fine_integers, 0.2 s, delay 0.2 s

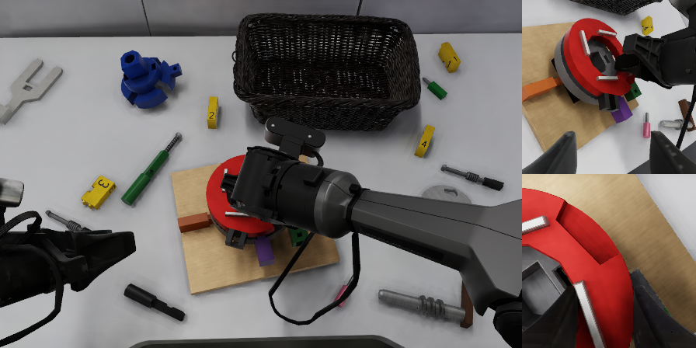R 293 -28 85, 36 -12 -93, -35 -93 -2, 31. L 195 164 194, 49 -72 -49, -34 -67 66, 39. Camera -9 9 698, 50 -1 -87, -1 -100 1
29303,-2784,8526,29836,-5523,5930,3059,19512,16371,19369,21764,-1331,7844,3885

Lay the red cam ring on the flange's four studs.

29204,-3290,8642,29673,-5629,5907,5700,21678,17323,19226,22390,-906,8011,4908
